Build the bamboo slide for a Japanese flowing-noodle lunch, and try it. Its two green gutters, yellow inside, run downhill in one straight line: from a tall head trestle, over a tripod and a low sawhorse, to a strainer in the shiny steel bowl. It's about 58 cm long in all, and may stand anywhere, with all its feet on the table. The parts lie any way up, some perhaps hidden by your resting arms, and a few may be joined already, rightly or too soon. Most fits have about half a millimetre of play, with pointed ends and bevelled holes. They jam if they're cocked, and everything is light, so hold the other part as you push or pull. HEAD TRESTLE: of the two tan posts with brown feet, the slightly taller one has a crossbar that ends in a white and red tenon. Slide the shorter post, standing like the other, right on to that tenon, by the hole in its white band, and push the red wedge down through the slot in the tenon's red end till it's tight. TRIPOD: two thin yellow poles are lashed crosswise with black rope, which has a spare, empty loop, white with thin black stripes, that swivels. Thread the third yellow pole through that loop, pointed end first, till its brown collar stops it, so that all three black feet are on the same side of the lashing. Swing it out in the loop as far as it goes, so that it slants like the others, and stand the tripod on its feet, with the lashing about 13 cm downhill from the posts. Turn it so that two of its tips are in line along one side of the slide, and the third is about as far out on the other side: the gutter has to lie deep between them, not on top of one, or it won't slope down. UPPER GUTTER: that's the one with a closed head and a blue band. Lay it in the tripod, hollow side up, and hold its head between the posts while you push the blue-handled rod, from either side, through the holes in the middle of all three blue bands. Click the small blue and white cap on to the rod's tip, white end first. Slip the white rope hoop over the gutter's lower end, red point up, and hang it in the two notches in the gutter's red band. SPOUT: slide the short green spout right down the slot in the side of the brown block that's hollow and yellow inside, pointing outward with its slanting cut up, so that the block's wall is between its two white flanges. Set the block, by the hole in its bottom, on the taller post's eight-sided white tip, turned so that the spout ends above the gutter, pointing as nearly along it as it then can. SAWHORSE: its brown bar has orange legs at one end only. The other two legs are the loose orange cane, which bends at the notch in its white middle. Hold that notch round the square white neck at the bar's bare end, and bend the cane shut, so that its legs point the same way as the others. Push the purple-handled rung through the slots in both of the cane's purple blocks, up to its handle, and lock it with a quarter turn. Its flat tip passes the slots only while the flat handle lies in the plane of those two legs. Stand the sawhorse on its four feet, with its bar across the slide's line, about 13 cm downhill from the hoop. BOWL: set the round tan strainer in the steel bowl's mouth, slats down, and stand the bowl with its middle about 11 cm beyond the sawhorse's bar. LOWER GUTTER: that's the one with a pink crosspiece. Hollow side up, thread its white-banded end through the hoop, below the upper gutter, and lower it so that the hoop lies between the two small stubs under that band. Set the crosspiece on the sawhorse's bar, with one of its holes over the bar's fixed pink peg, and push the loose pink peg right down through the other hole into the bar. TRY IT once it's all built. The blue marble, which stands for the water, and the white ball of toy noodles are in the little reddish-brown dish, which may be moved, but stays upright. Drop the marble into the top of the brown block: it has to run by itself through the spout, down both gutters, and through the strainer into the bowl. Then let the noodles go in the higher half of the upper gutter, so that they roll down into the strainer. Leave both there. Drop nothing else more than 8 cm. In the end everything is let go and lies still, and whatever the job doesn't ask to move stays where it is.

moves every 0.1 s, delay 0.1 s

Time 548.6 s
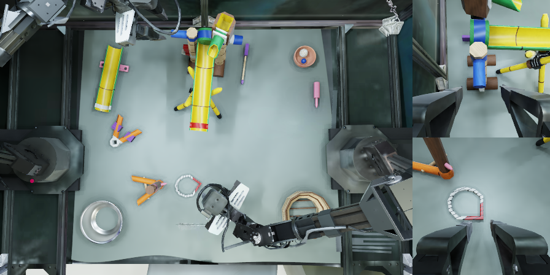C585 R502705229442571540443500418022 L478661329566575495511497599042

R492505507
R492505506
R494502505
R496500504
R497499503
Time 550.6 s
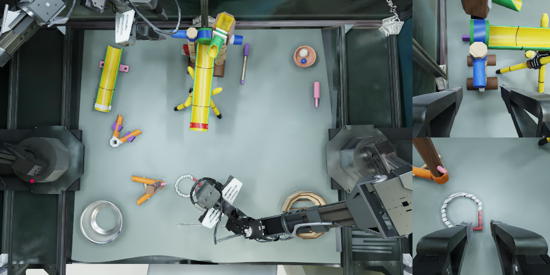C585 R498709233442570542442500419022 L478661329566575495511497599042

R495505502
R495505502
R495506503
R496504502
R498502500
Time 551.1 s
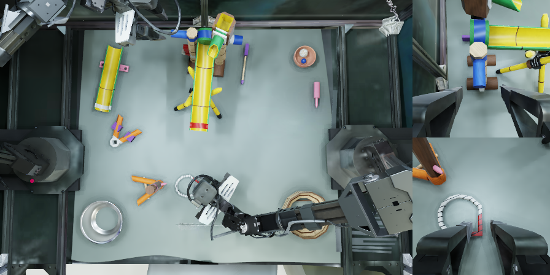C585 R496711234442570542442500419022 L478661329566575495511497599042

hold
R499499498
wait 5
R499502501
R497504502
R496504502
R496505504
R496506503
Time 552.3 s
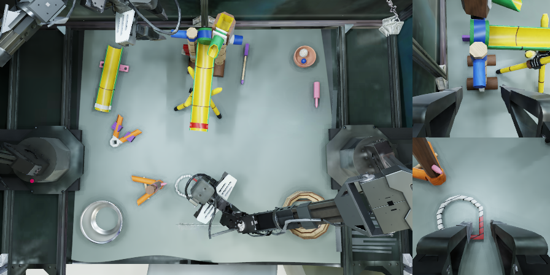C585 R494713235442570541442500418022 L478661329566575495511497599042

R497504502
R499502501
R501503502
R501503501
R501503502
R501503501
R501503501
R501503502
R501503502
R501503502
R501503502
R501503502
R502503501
R501503502
R501503502500500499478
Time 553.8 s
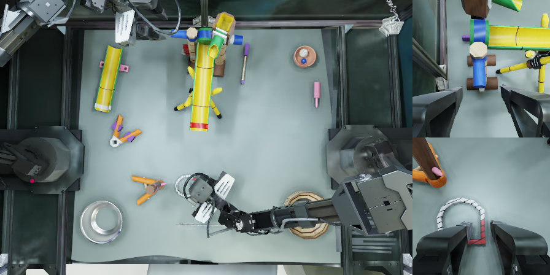C585 R493713235441570541442500418022 L478661329566575495511497599042

R502503501500500499478
R503503502501501499490
R503503503501501499495
R502503503501500499495
R503503502500500499495
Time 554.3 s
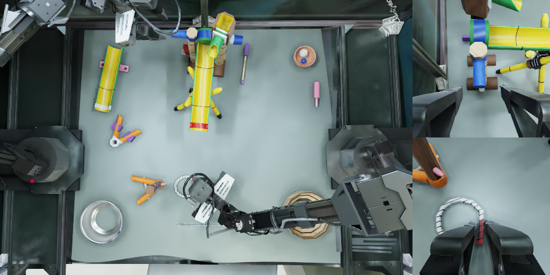C585 R493713235441570541442500418005 L478661329566575495511497599042

R503503502
R503503501
R503503502
R503503502
R503503502
R503503502
R503503502
R503503502
R503503502
R503502502
R502502502
R502502502
R502502502
R502502501
R502502501
R501501502
R502502502
R502502501
R502502501
R502502502
R502502501
R502502502
R502502501
R501501502
R502502502
R502502501
R502502501
R502502502
R502501502
R502491502
R502479502501500499495
R501473504504498496495
R499470504507495495495
R496471504509492493495
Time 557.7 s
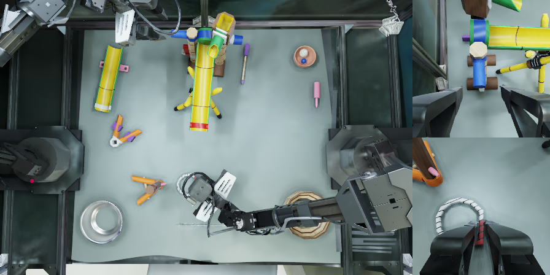C585 R495710237446572543445509417005 L478661329566575495511497599042

R494471503511491492495
R493473505512490491495
R493473505512490491495
R492472505512490491495
R493472505512490491495
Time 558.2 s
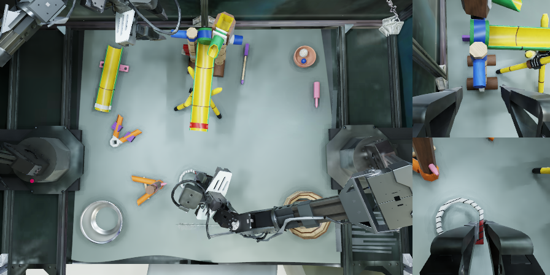C585 R496704241452573550464535414005 L478661329566575495511497599042

R493473505512490491495
R493473505512490491495
R493474505512490491495
R494475505512489491495
R494476505513489491495
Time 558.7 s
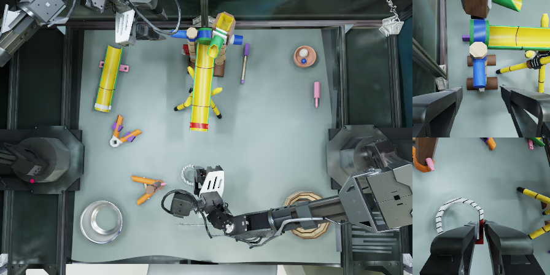C585 R495697246458571557488558419005 L478661329566575495511497599042

R494476505513489491495
R493475505513489491495
R494476505513489490495
R494477505513490490495
R493478505513490490495
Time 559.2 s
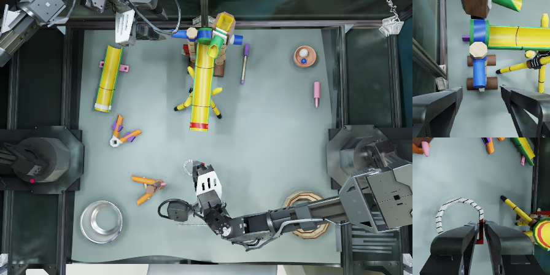C585 R495691250461566564514573433005 L478661329566575495511497599042

R494479506514489490495
R494478506514489490495
R494479506514489490495
R494478506514489490495
R494478506513489490495
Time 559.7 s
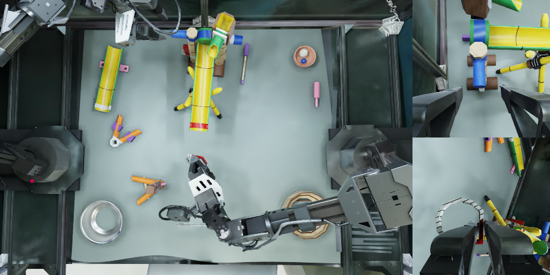C585 R494685254462559571539580454005 L478661329566575495511497599042

R494478506513489490495
R494477506513489491495
R494476506514489491495
R495476506514489490495
R497476508514489490495
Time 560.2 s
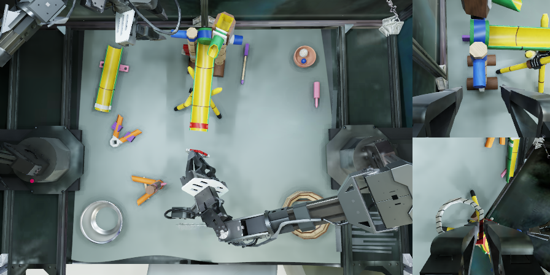C585 R493680258461552576561576480005 L478661329566575495511497599042

R498477509513490491495
R498476509512491493495
R499479508507494496495
R500483508503497499495
R500485507
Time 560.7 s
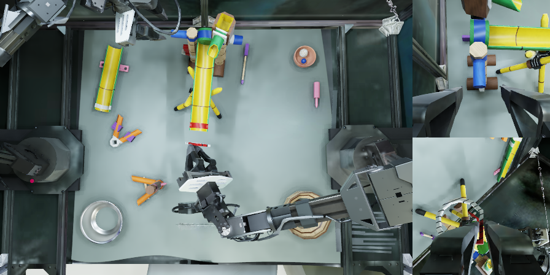C585 R493676262459546579572569497005 L478661329566575495511497599042

R499486506501498502495
R498486503501498502495
R499488501501498502495
R498488499501499503495
R499488498
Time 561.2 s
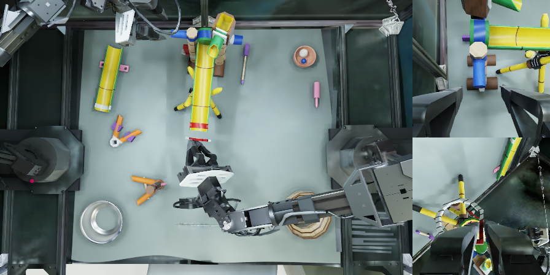C585 R493675264458546579573569499005 L478661329566575495511497599042

R499488498
R499489498
R499489498
R499489498
R499489498
R499489498
R499491498
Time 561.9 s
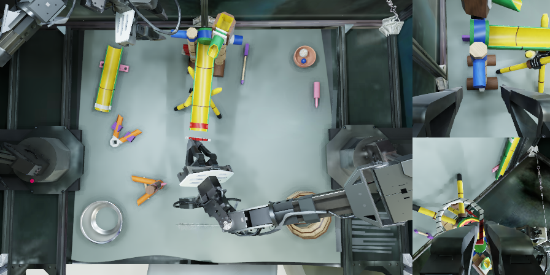C585 R493674265458545579572569499005 L478661329566575495511497599042

R499492498
R499492498
R499492498
R499492498
R499492498
R499492498
R499492498
R499494498
R499495498
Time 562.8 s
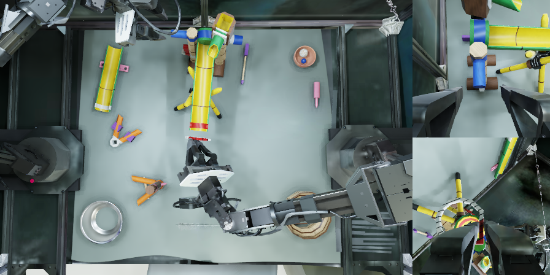C585 R493673265458544579572570499005 L478661329566575495511497599042

R499497497
R499498497
R499498497
R499498497
R498498497
R498498497
R499498498
R499498499
R499499499
hold
R499499499
hold
hold
R499499499
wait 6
R500499502
R500499505
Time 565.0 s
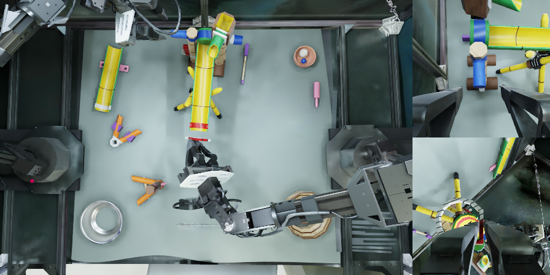C585 R493672264457544579571570499005 L478661329566575495511497599042

R500499507
R501500509
R502501511
R503501512
R503503510
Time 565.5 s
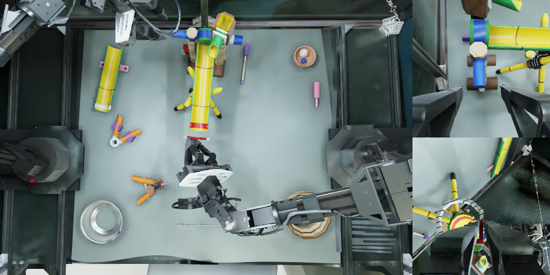C585 R492670265456544578570572499005 L478661329566575495511497599042

R504504508
R504505506
R504504505
R504505505
R504505505
R503505505
R504505505
R504505505
R504505505
R504505505
R504505505
R504505505
R504505505
R503505505
R502504504
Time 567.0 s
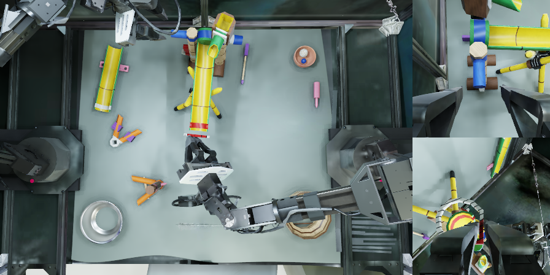C585 R492671267456544578570571499005 L478661329566575495511497599042

R501503502
R501503501
R502503501
R502503501
R501502501
hold
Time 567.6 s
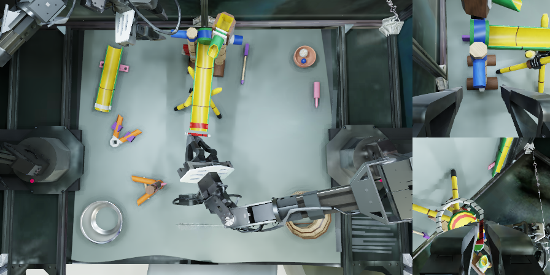C585 R493671267457544579571571499005 L478661329566575495511497599042

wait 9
R500500503
R501499506499499500495
R501499507
R501496507
R500494506
R500494507
R500494507499500502495
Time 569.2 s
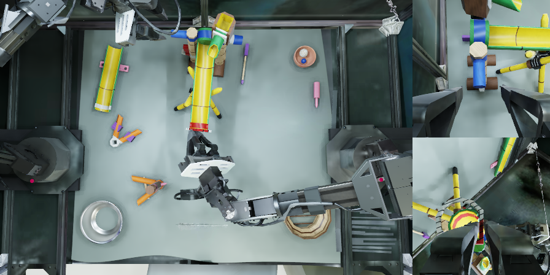C585 R493672271457545578572570499005 L478661329566575495511497599042

R500493507
R500494504
R500494501
R500495500
R499495499
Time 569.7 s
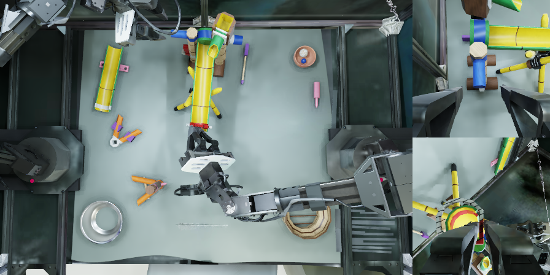C585 R494671273457545578571570498005 L478661329566575495511497599042

R499495499
R499495499
R499495499
R499495500
R499495499
R499497499
R500497500
R499497499
R500497500
R499496500
R499496500
R499497500
R499496500
R499496500
R500497500
R500498500
hold
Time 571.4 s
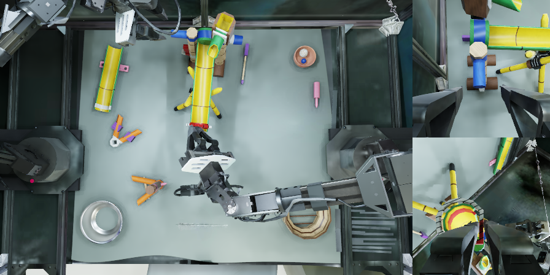C585 R493670273456545578571571499005 L478661329566575495511497599042

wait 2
R500503500
R500505499
R500508500
R501510500
R500511501
R500512501
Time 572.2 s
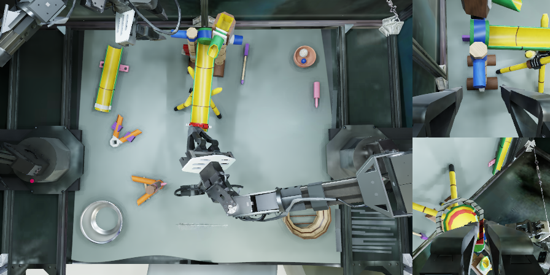C585 R493671273455545578570572499005 L478661329566575495511497599042

R500512501
R500510500
R501508500
R501508500
R500508499
R500508499
R500508499
R500508500
R500508500
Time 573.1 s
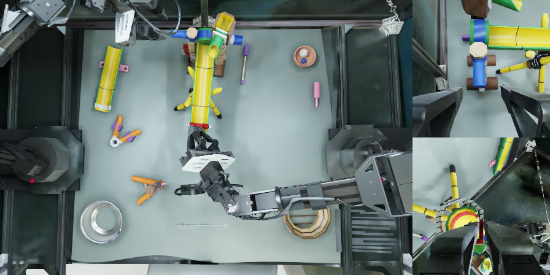C585 R493673273456545578570572499005 L478661329566575495511497599042

R500506499
R501503499
hold
hold
hold
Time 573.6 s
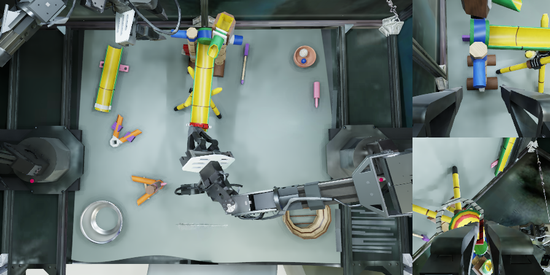C585 R493674273456545578570571499006 L478661329566575495511497599042

hold
hold
hold
R500500501500500499514
R500500501499500500511
R500501500499500500508
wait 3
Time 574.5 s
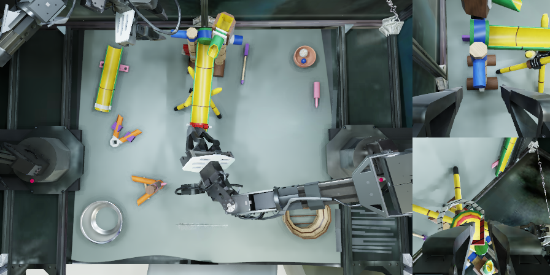C585 R493674273456546578570571498015 L478661329566575495511497599042

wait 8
R504494491
R509489482
R510481476
R510476472
R503463479501499502500
R495449485501499503500
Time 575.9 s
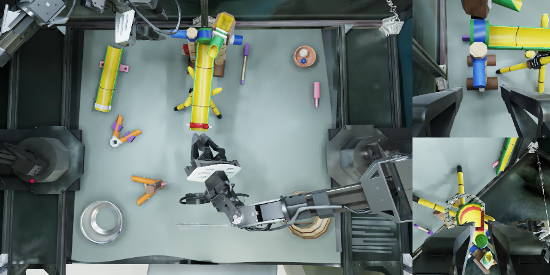C585 R497669266457546578572569499015 L478661329566575495511497599042

R490436492500500505522
R490429495500500505522
R495426499499502505513
R499426503497503506500
R508429511495506507500
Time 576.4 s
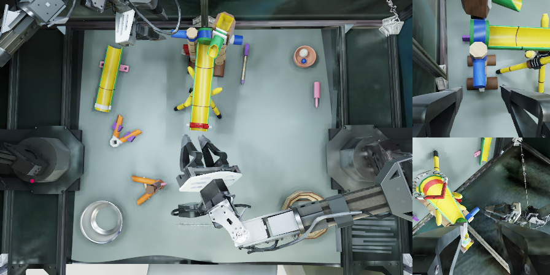C585 R494642265457544579570571499037 L478661329566575495511497599042

R514432518492508507500
R522442528490512508500
R528450533487514510500
R529463533487515510500
R529471531487515509500
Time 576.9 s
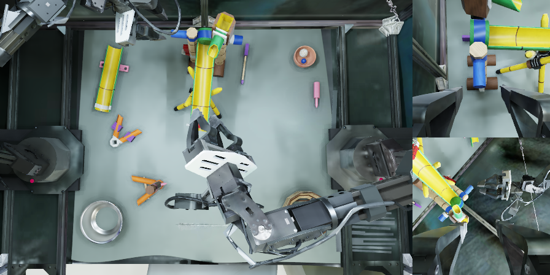C585 R504621276466551579561576477037 L478661329566575495511497599042

R520480521491511507500
R521484521490512508500
R525485522489514509500
R519487516492511508500
R520489518492512509500
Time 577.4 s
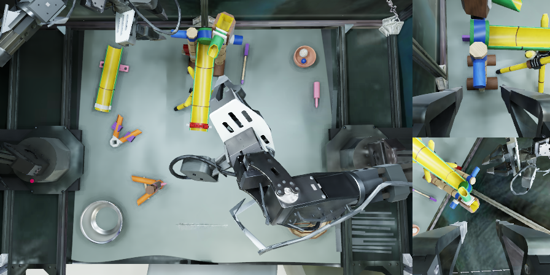C585 R514616287477560576548575455037 L478661329566575495511497599042

R522491519490514509500
R526492522488517511500
R526494525488518511500
R522498522488517512500
R519500521488517512500
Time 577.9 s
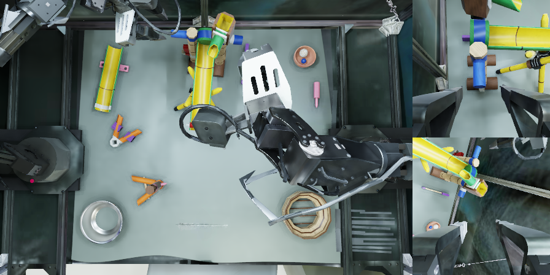C585 R524616296487570570526571434037 L478661329566575495511497599042

R516503521489518512500
R514505520489518511500
R511507519490517512500
R509508519490517512500
R506510519491516511500
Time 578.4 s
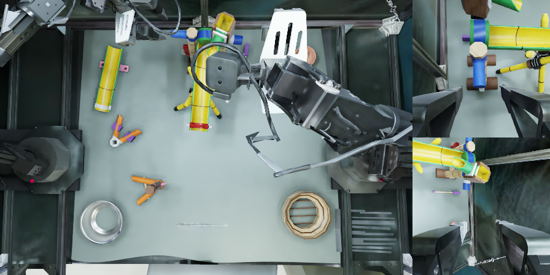C585 R531620305493579560496560420037 L478661329566575495511497599042

R505509517492514510500
R501508513493512508500
R498505508496507505500
R497505506497505504500
R497505505497505504500
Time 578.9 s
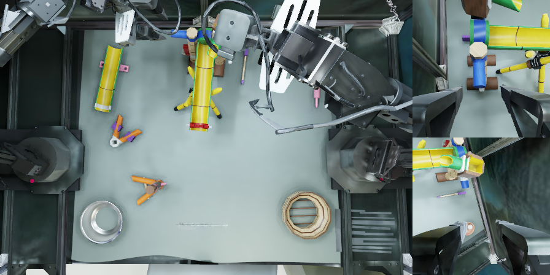C585 R534624310495584554477552417037 L478661329566575495511497599042

R497505508497506505500
R498506508497506504500
R497506508497506504500
R497506507497506504500
R497504506498504504500
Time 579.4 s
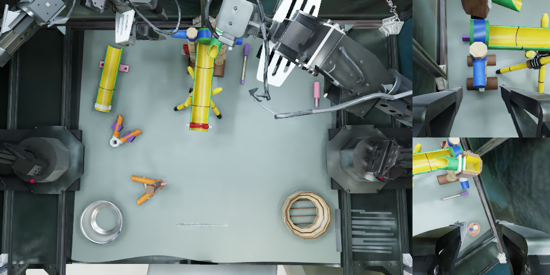C585 R535626312496586550468546418037 L478661329566575495511497599042

R496501504499502503500
R496500502
R496501500
R496501501
R496501501
R496501501
R496501501
R496501501
R497500501
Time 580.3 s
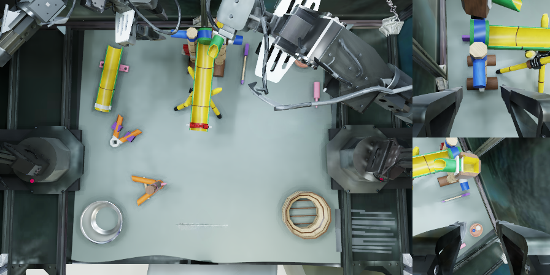C585 R534627313495587549466545418037 L478661329566575495511497599042

R498499500
hold
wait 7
R501506508497507503500
R503513516494513507500
R505518522492518509500
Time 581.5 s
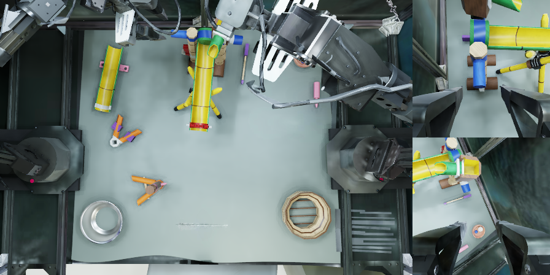C585 R534628315494588547458541419037 L478661329566575495511497599042

R506520524491519509500
R505523523491518508500
R505522522491518509500
R505523522491518509500
R506524522491518508500
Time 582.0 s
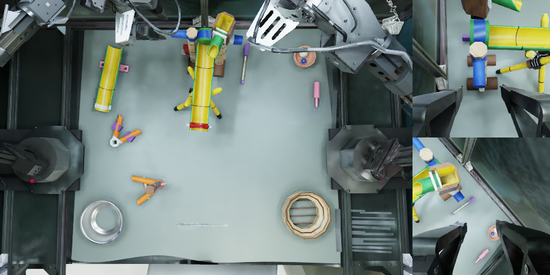C585 R535636325493592538430522432037 L478661329566575495511497599042

R506525522491518508500
R506526521491518508500
R507525521491518508500
R508525521491518507500
R508525521491518507500
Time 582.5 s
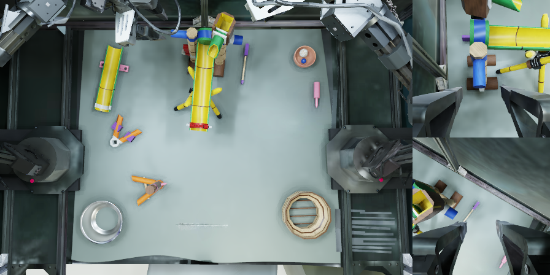C585 R537645335489595529411504454037 L478661329566575495511497599042

R508525520491519508500
R509525519491519508500
R510525519491519507500
R510525519491519507500
R510526518491518507500
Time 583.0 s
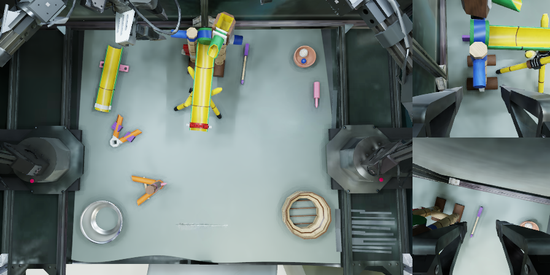C585 R540654344485597521402488484037 L478661329566575495511497599042

R510527517491518507500
R510528517490519507500
R508532515490519506500
R507536512490519504500
R503541504490514501500
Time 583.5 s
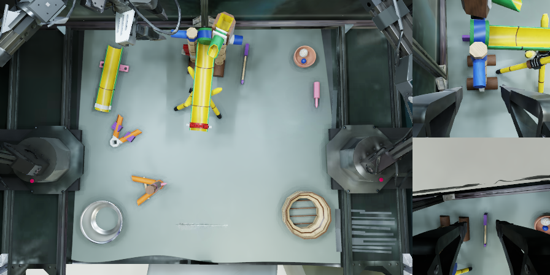C585 R543666353480597514404478516037 L478661329566575495511497599042

R498543497491509499500
R496540493492506498500
R492537486494501495500
R487537478495496493500
R484537473496493492500
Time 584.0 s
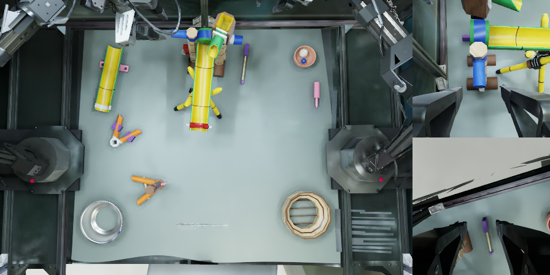C585 R541682351485599506405484528037 L478661329566575495511497599042

R489526478497495494500
R492524479498494494500
R493524479498493493500
R492526477498492492500
R492522478498492493500
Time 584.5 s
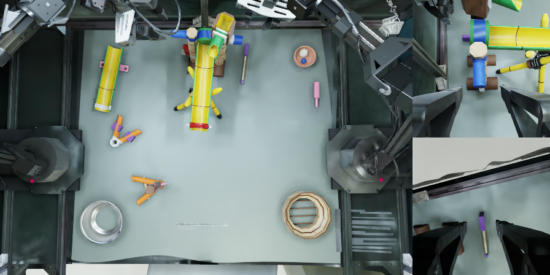C585 R536694343494600502402494519037 L478661329566575495511497599042

R496515484498494496500
R499514488498496497500
R501514491499497497500
R500513491500497497500
R500511490499497498500
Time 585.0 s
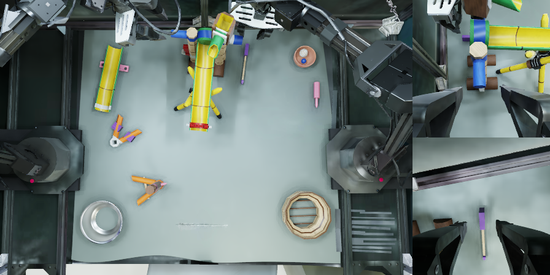C585 R535699340498600502401497515037 L478661329566575495511497599042

R500510491499497498500
R501511492499498498500
R500511492499498498500
R500510491499497498500
R502506493
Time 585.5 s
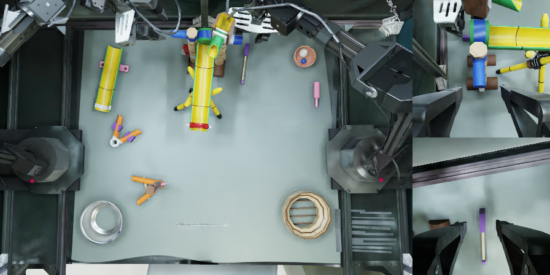C585 R534703339499600502401498514037 L478661329566575495511497599042

R502504493
R502503494
R502502494
R501502494
R501502494
R501502494
R502501495
R502502494
R501501495
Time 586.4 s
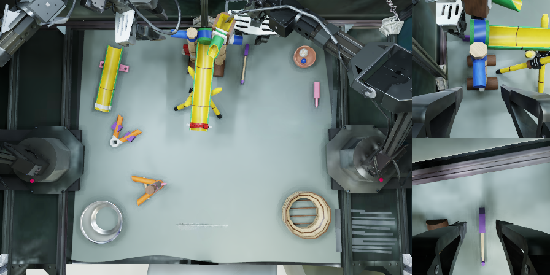C585 R534704338499600501401499514037 L478661329566575495511497599042

R502501496
R501499497
R501500496
R501500496
R501500496
R501500496
R501500497
R500499497
R501499497
R501499497
R500499498
R501499498
R501499498
R501498499
R500498498
R501498499
R500498499
R501498499
R500507499
R500514498
R501514498
R501514498
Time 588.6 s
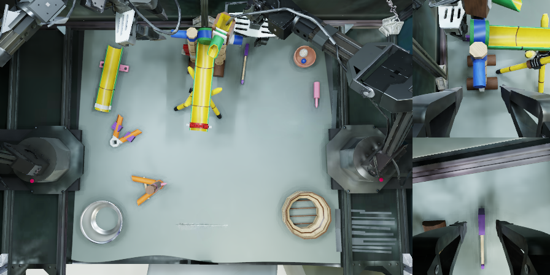C585 R534707338499600501401499513037 L478661329566575495511497599042

R501514498
R501514497
R501509498
R501508498
R501508498
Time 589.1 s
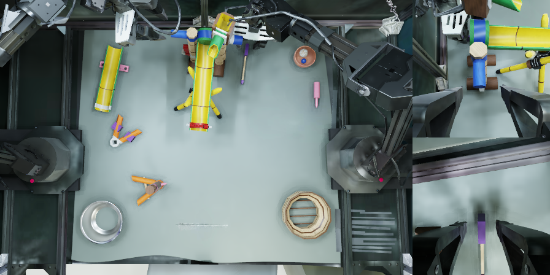C585 R534711338499600501401499513037 L478661329566575495511497599042

R501508497
R502509498
R501509498
R501507498
R501503498
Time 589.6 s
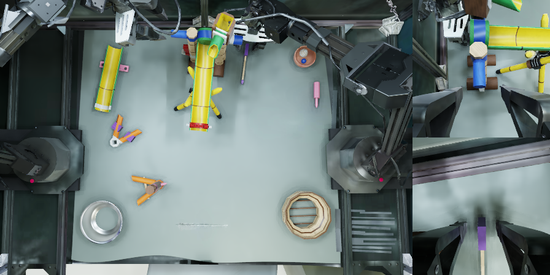C585 R534714338499600501401499513037 L478661329566575495511497599042

R502503497
R502503498
R502503498
R502503498
R502502498
R502503498
R502503498
R502503498
R502503498
R502503498
R502503498
R502503498
R502503497499500499463
R501502498500500500463
R501503498499500500476
R501503497499500499491
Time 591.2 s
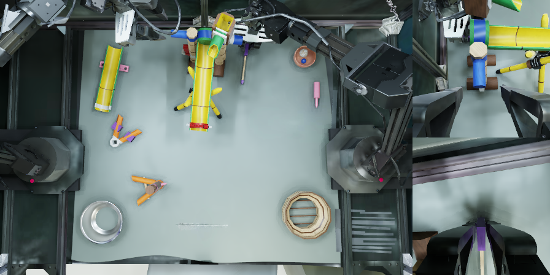C585 R534714338499600501401499513009 L478661329566575495511497599042

R502503498499500499491
R501503498499499499491
R501502498
R501503497
R501502498
R501502497
R501502498
R501503498
R501503498
R501502498
R501502498
R501502498
R501502498
R501502498
R500502498
R501491497
R502481497499501500491
R509477491500505500491
R514473488502509502491
